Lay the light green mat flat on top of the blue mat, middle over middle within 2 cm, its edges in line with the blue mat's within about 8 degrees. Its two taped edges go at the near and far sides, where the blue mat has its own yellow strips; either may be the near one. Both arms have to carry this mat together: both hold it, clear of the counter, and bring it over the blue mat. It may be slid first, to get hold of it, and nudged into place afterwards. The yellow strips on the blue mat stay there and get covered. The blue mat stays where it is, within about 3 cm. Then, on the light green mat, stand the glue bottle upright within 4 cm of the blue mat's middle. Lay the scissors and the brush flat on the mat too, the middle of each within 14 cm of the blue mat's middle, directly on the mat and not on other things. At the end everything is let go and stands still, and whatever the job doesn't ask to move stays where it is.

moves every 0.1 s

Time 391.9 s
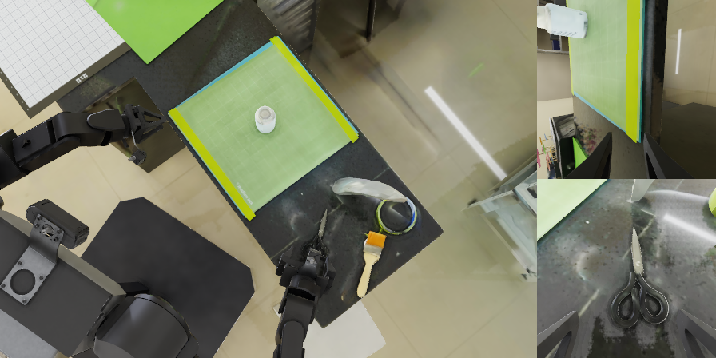C580 R520815261520568571596502471084e508747158 L427815341578555528455582464026e318795307

R513497501
R510496502
R507494503
R505494504
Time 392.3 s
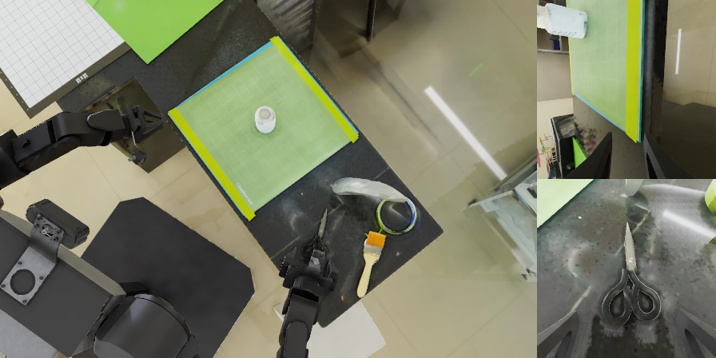C580 R522816260520570569596501471084e509746158 L427815341578555528455582464026e318795307

R505494504
R504494504
R504494504
R503495503
R502497502
hold
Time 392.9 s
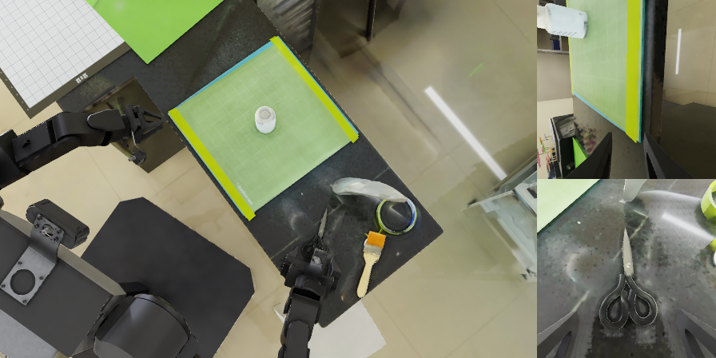C580 R523814260521569570596500471084e509746159 L427815341578555528455582464026e318795307

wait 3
R502506504
R503512507
R504518508
R500523503499500501500
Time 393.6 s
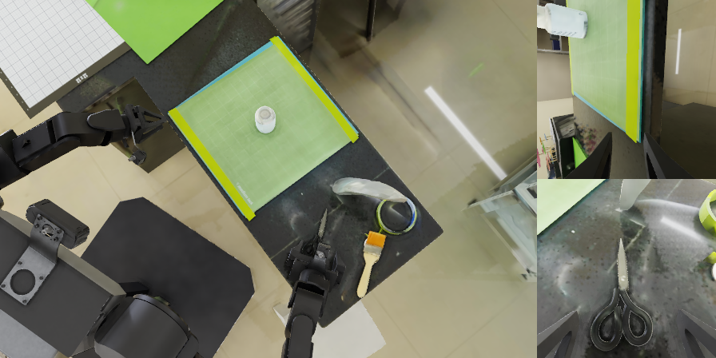C580 R526816264521567571596500472084e510749161 L427815341578555528455582464026e318795307

R499521502
R500517501
R499512501
R498510500
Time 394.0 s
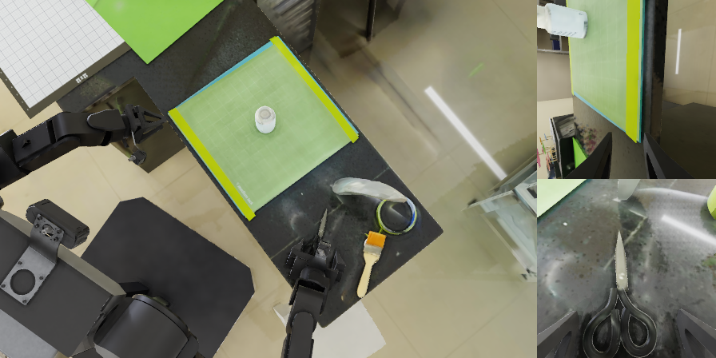C580 R526820265521568570596500471084e509753162 L427815341578555528455582464026e318795307

R498507499
R498505499
R497505499
R496505499
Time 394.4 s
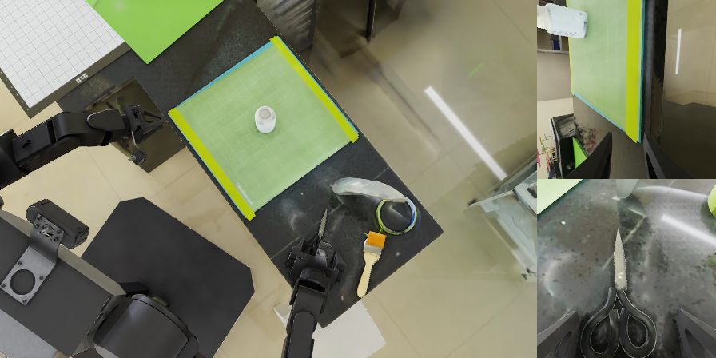C580 R527821265521568570596500471084e509753162 L427815341578555528455582464026e318795307

R497505499500499500461
R497504499500500500461
R499502499499500500475
R498502499499500500486
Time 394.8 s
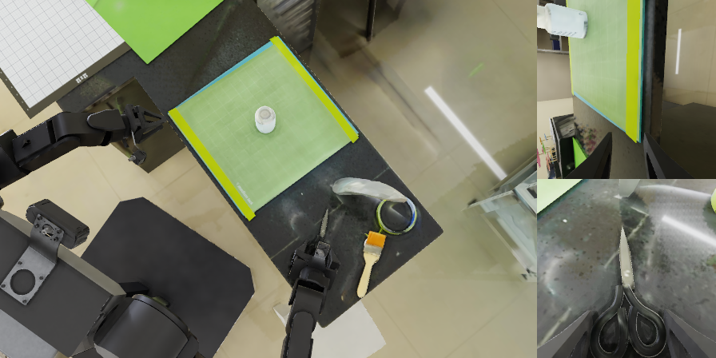C580 R526822265521568571596500472061e509754162 L427815341578555528455582464026e318795307

R498501499500500500486
R498501500500500501486
R498496499
R498490498
R498480495
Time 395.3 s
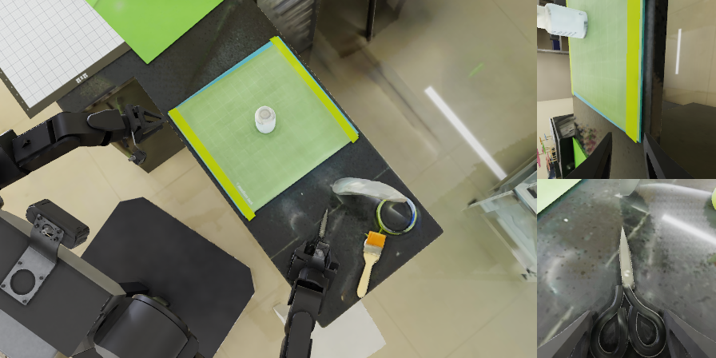C580 R525821264520568570596501471061e509753162 L427815341578555528455582464026e318795307

R496473493
R500476498
R500485503501498498490
R499494502
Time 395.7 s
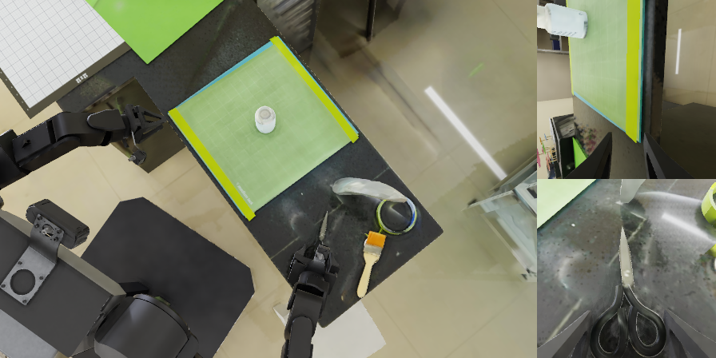C580 R525816262521569569596500472061e510748160 L427815341578555528455582464026e318795307

R499495502
R499495502
R499495502
R500496502
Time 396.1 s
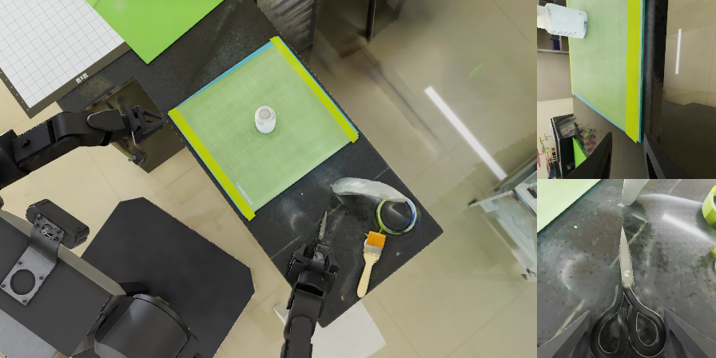C580 R525815263520568570596500472061e510748160 L427815341578555528455582464026e318795307

R500498501
hold
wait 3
R491499509500498500490
R481499518500496500490
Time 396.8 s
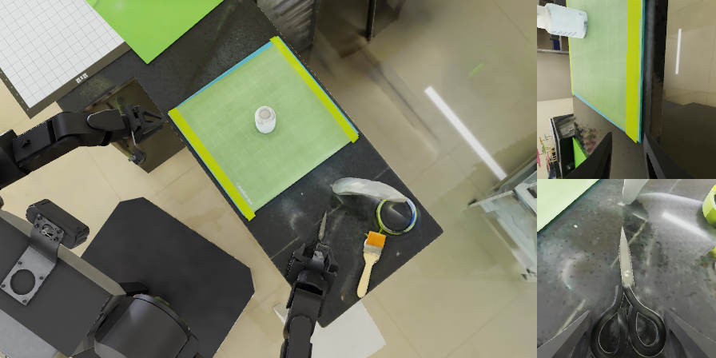C580 R524815264520570569596499473061e510749161 L427815341578555528455582464026e318795307

R473497528502495500490
R468499530503495501490
R467500530502495501490
R470498531502495501490
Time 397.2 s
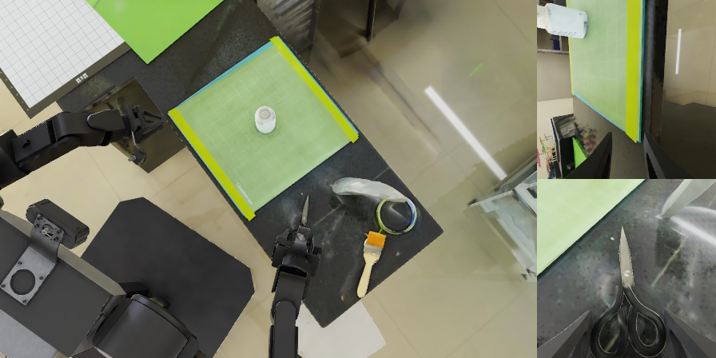C580 R515815272517570570597499478061e509757165 L427815341578555528455582464026e318795307

R470496532503495500490
R470498531502495500490
R468499532502495501490
R471497533502495501490
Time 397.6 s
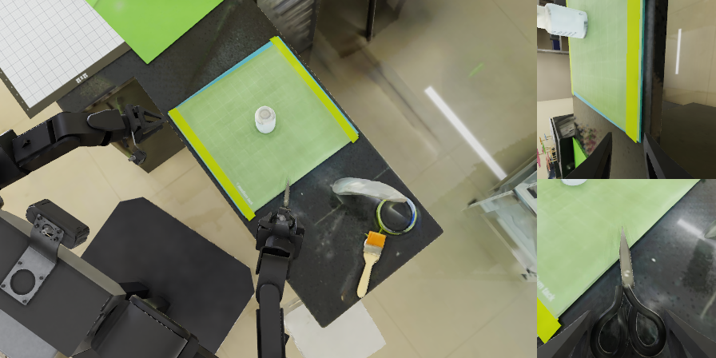C580 R502815284512569571599499484061e507770174 L427815341578555528455582464026e318795307

R471497533502495501490
R472497533502494500490e491531528
R471498533502494501490e490530530
R473498533502495501490
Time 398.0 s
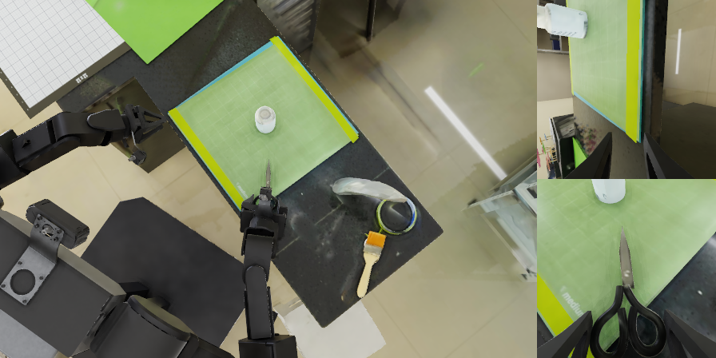C580 R491814295506569572600500491061e504781184 L427815341578555528455582464026e318795307

R475499533501495500490
R477500534501495499490
R477502534501494500490
R477502534500494500490
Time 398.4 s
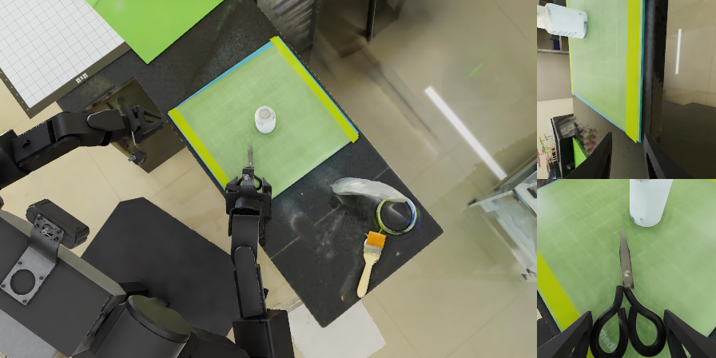C580 R482813306500568573600500499061e502788197 L427815341578555528455582464026e318795307

R479502534500496499490
R479501534501496500490
R485502522500497500490
R491506517499497499490
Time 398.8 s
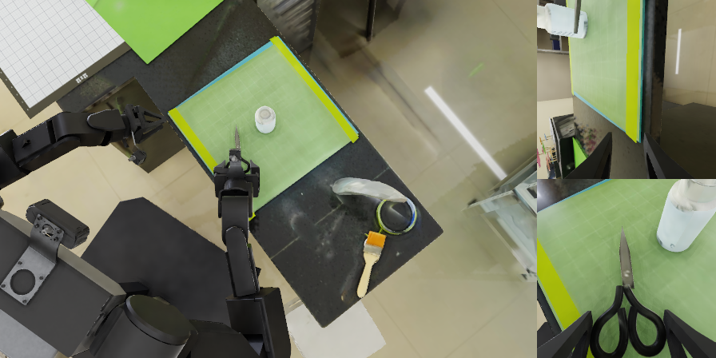C580 R475813316497568573600501504061e500793207 L427815341578555528455582464026e318795307

R491508516500497499490
R491508518e492508518
R490506516500498500490
R492505513
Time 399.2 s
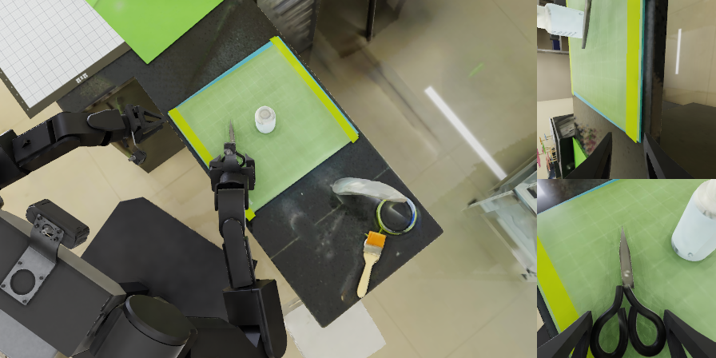C580 R471816320495568573600501506061e498795211 L427815341578555528455582464026e318795307

R498506509500498499490
R498508506
R499510504
R499510504
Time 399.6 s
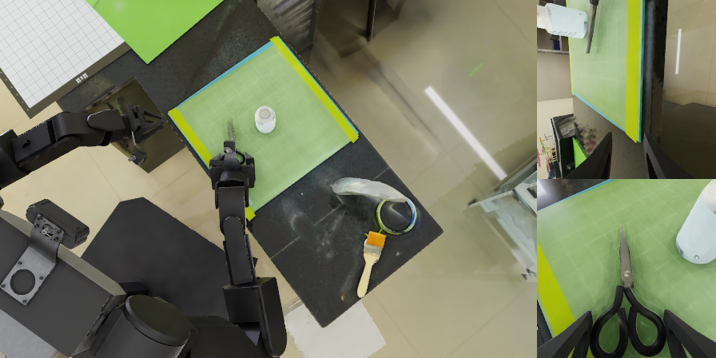C580 R471818321494568573600501508061e498795212 L427815341578555528455582464026e318795307

R498509503
R497509503
R497506503
R497504503
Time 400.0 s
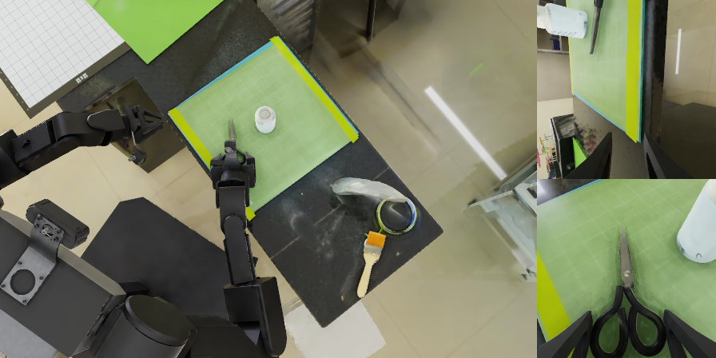C580 R471819322494568573600500508061e497795213 L427815341578555528455582464026e318795307

R497502503
R497502503
R497503503500499499520
R497503502500499499520
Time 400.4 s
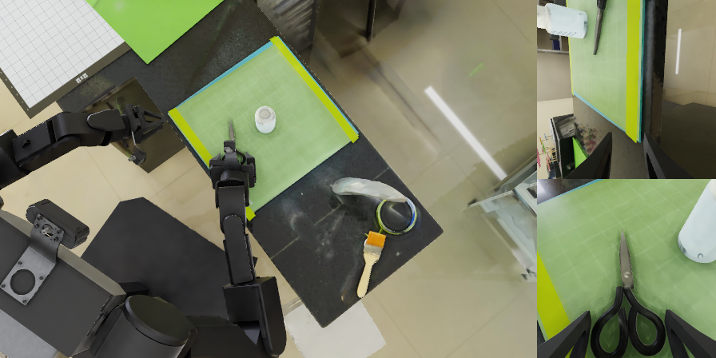C580 R471820322494568573600500508070e497795213 L427815341578555528455582464026e318795307

R498502501499499500516
hold
hold
hold
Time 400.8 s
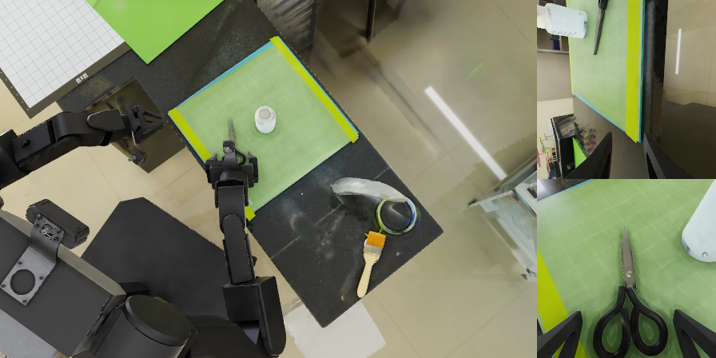C580 R471820322494568573600500508078e497795213 L427815341578555528455582464026e318795307

hold
hold
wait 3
R500487498
R500473496
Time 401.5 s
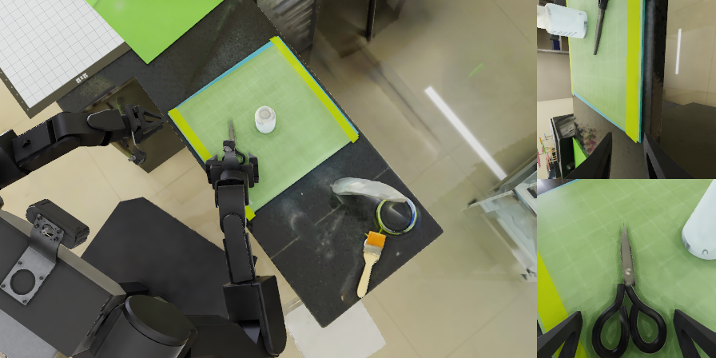C580 R471820321494571571600500509078e498795213 L427815341578555528455582464026e318795307

R511469489503501500500
R520473482504502500500
R531485475501504499500
R530495472500504500496
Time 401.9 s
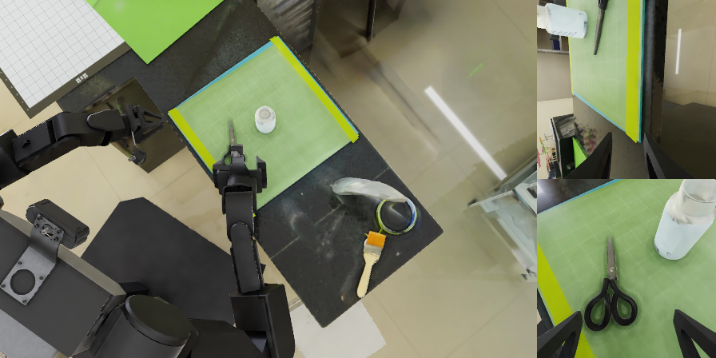C580 R477811316495568573600500506078e502791207 L427815341578555528455582464026e318795307

R527499472500503500500
R530501470499504499500
R521500479
R519500479500502500500
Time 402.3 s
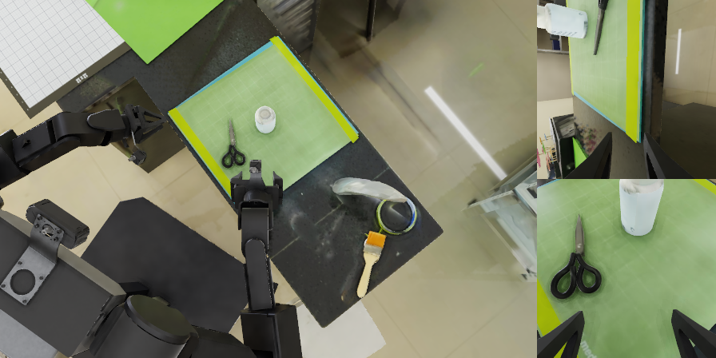C580 R487811308499568573600500502075e506785197 L427815341578555528455582464026e318795307

R522499477501502501500
R531501469499504499500e504481466
R524501477498503499500e502487476
R520500480499503500495
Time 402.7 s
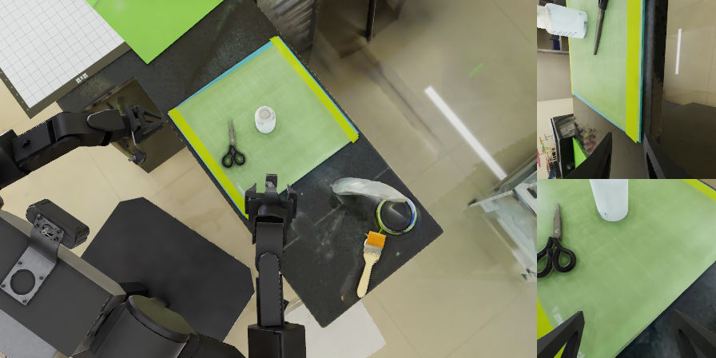C580 R496811301501568573600500499074e508780188 L427815341578555528455582464026e318795307

R525500477500503500495
R532502470499504499500
R526503477498504499500
R523503479498504500500
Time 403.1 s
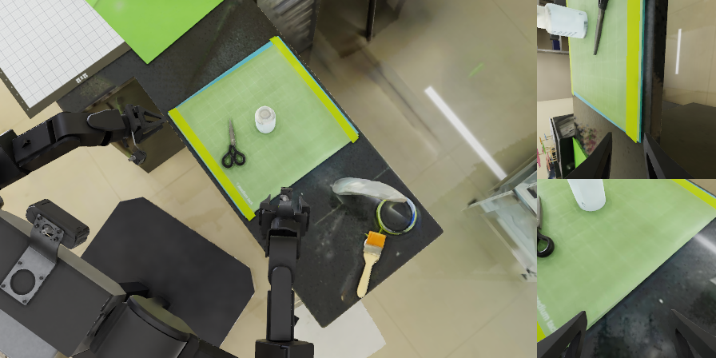C580 R505811293503567574600500495070e510773180 L427815341578555528455582464026e318795307

R525502477499503500500
R532504470498504499500
R527504477498504499500
R524503478498503499495
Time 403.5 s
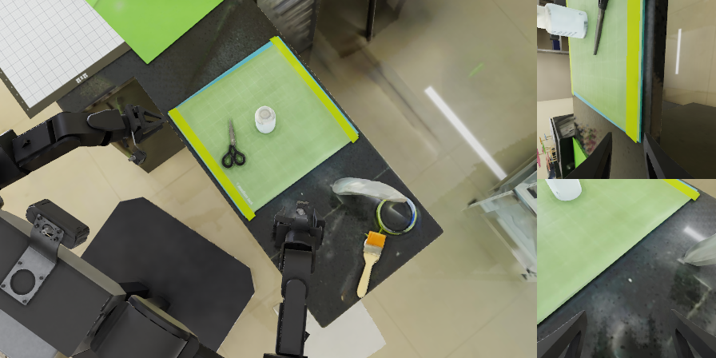C580 R514811286506567574600500492069e511765174 L427815341578555528455582464026e318795307

R525501476499503500495
R533504470498505499500
R527503478498504499500e500484487
R523503479498503500500
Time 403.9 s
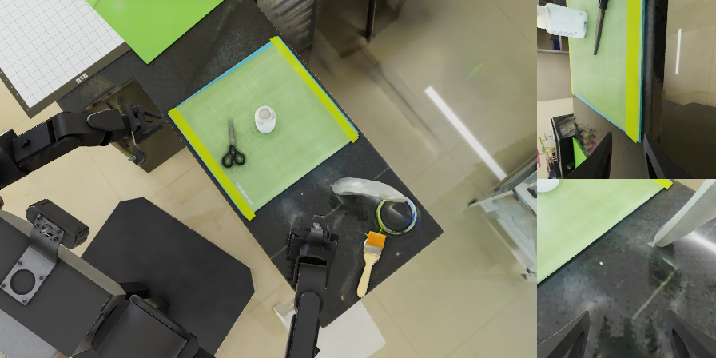C580 R523812279509567574599500488065e511759169 L427815341578555528455582464026e318795307

R526501477499504500500
R532504470498505499500
R526501478498503499500
R524501479498503499495
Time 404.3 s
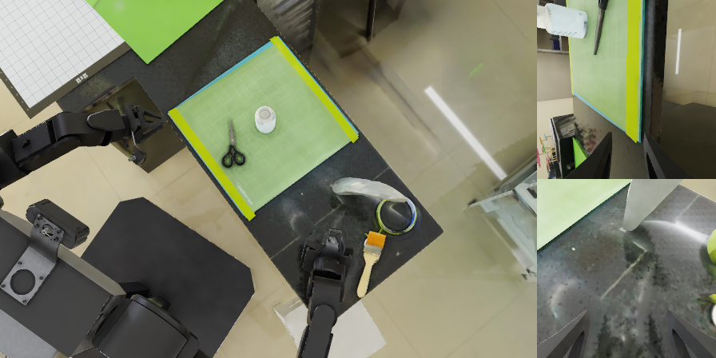C580 R532813271511567573599501484064e512753165 L427815341578555528455582464026e318795307

R526500477499503500495
R533503470498504500500
R527502478498504499500e499488493
R525501479498504499500e498491494
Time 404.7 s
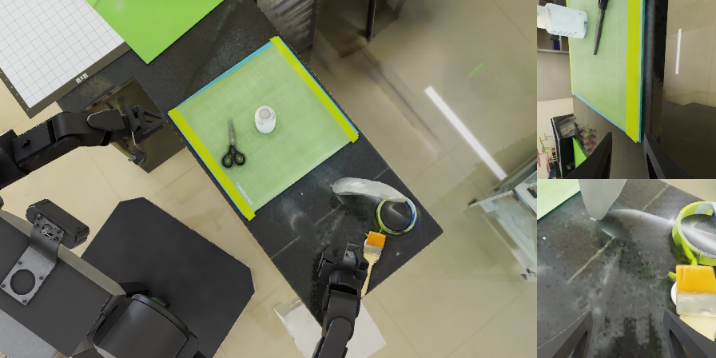C580 R541813264514568572598501481061e512747163 L427815341578555528455582464026e318795307

R524499479500503499500
R526503475498504500500
R525502478498504500500
R516498488
